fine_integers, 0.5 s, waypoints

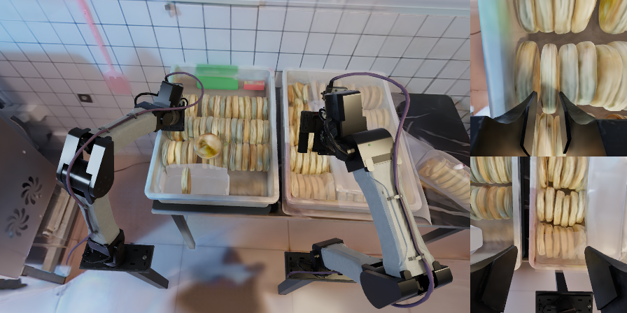R 261 -257 298, 70 0 -72, 0 -100 1, 83. L 445 182 93, 63 2 -77, 1 -100 -2, 26. Camera -159 -44 922, 51 1 -86, 4 -100 2
26126,-25730,29832,29080,97,11793,8261,44524,18161,9323,-29384,32,-10496,2621

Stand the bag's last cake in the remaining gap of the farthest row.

26102,-25710,29812,29096,108,11786,8382,38579,16872,16565,-29429,-102,-10714,2615
